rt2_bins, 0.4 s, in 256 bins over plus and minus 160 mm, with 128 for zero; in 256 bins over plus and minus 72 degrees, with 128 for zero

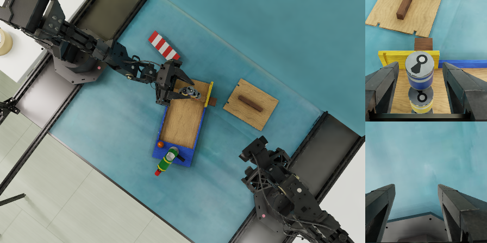R 48 -268 169, 5 20 -98, 97 -24 0, 40. L 120 50 146, 32 -85 -43, -94 -35 -1, 39. Camera -27 -23 1068, 5 3 -100, 59 -81 0

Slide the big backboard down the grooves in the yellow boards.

0 128 128 128 128 128 128 90 126 133 134 128 128 128 90
